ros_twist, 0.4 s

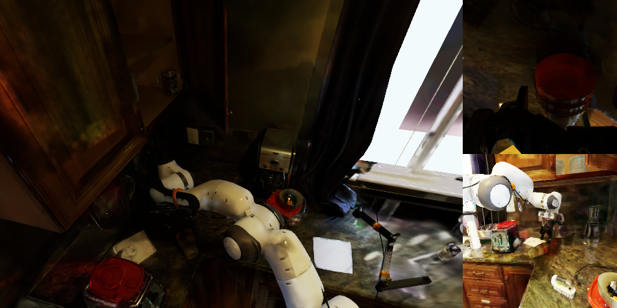R 643 224 83, -33 1 -94, -1 -100 -1, 88. Camera -63 316 1062, 70 -35 -62, -45 -89 0

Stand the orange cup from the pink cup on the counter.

twist: {linear: {x: 0.000, y: 0.002, z: -0.048}, angular: {x: 0.00, y: 0.00, z: 0.01}}
gripper: {position: 0.087}
